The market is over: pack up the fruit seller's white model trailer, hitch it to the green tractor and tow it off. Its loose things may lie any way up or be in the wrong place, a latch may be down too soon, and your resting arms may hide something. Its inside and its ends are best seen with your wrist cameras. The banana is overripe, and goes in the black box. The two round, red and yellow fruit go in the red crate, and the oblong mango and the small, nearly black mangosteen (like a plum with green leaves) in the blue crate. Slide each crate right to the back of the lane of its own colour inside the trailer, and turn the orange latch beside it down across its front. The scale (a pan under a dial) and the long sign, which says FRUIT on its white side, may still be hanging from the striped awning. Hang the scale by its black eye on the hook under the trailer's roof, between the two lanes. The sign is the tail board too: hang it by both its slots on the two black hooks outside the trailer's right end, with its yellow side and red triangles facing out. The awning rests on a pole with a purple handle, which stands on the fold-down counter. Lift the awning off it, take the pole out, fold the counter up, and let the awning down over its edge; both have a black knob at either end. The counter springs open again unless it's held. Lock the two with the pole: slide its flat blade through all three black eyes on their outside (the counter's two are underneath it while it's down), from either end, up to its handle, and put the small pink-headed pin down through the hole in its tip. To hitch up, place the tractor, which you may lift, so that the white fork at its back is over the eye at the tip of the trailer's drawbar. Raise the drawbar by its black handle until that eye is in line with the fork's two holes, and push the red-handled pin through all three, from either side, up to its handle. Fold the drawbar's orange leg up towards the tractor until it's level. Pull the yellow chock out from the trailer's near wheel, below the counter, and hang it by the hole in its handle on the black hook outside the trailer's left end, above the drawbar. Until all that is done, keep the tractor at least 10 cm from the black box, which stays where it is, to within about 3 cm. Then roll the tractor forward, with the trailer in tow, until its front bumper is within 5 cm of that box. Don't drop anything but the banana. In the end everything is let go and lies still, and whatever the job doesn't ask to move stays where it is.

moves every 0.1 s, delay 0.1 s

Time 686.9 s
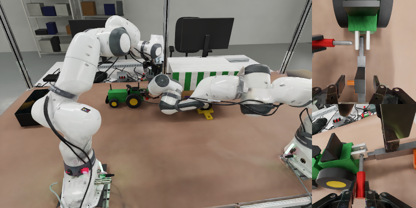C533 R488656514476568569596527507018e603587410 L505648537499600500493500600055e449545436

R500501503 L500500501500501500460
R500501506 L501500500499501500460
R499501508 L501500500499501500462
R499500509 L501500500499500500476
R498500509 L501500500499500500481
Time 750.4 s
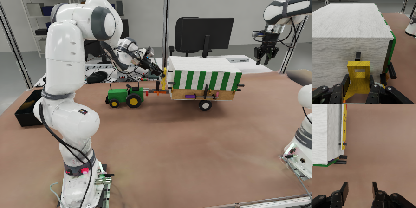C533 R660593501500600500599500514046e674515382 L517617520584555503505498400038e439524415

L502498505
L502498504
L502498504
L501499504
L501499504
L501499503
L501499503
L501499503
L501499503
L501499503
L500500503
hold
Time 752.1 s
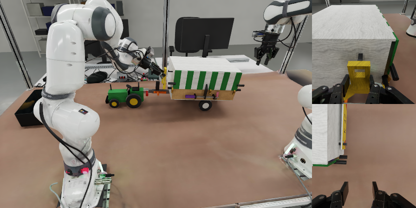C533 R660593501500600500599500514046e674515382 L517616521584554504505499400038e439524415

L504500500
L507500500
L510500501
L512500501
L512501501
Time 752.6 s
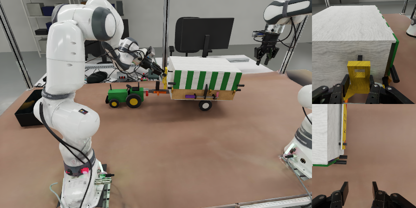C533 R660593501500600500599500514046e674515382 L519616521584553504505499400038e439524416

L512501501500499499490
L513501501
L513501501
L513501501
L514501501
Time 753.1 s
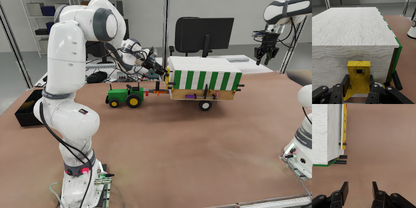C533 R660593501500600500599500514046e674515382 L524616521585552504505499400038e440525416

L510501501
L507501501
L503500500
hold
hold
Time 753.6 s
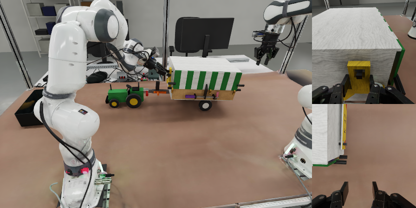C533 R660593501500600500599500514046e674515382 L526616522585552504505500400038e441526417

hold
hold
hold
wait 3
L499502500
L499505500
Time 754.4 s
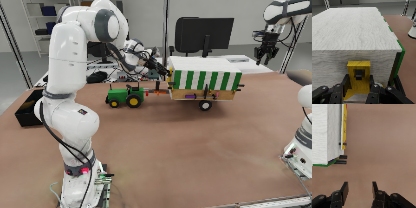C533 R660593501500600500599500514046e674515382 L526616521585553504505500400038e442526417

L499507500
L499510500
L499509499
L500507499
L500504499
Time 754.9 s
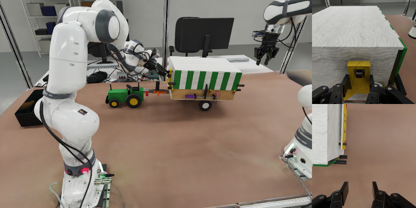C533 R660593501500600500599500514046e674515382 L526618522585553504506498400038e442526417

L500503500
L500502500
L500502500
L500502500501501500518
L500502500501501500518
L500502500501501500518
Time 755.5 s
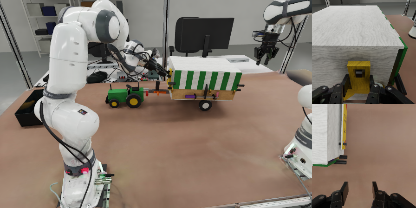C533 R660593501500600500599500514046e674515382 L526618521585553504506498400043e442526417

L500502500501501500512
L499502500
L500502500
L500502500
L499502500
L500502500
L500502500
L500502500
L500502500
L500502500
L500502500
hold
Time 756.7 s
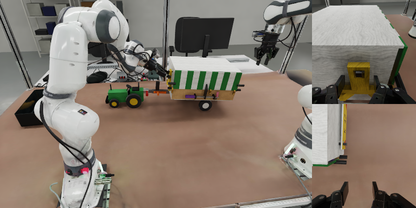C533 R660593501500600500599500514046e674515382 L526619521585553504506499400055e442526418

hold
hold
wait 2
L486491499
L473483498
L456473496
